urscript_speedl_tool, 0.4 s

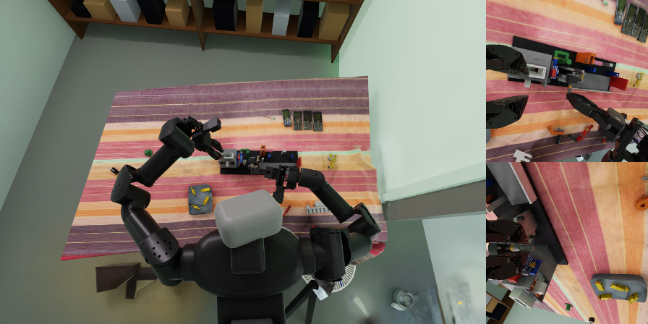R 35 1175 317, -67 68 30, -71 -70 1, 8. L -118 1059 368, 52 83 -17, 7 -24 -97, 29. Camera 1286, -1 96 30, 100 2 0

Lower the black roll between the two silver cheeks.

speedl(in_tool([0.002, -0.015, 0.011, 0.00, 0.00, 0.00]), a=5) # right
rq_move(255) # right
speedl(in_tool([0.000, 0.000, 0.000, 0.00, 0.00, 0.00]), a=5) # left
rq_move(172) # left
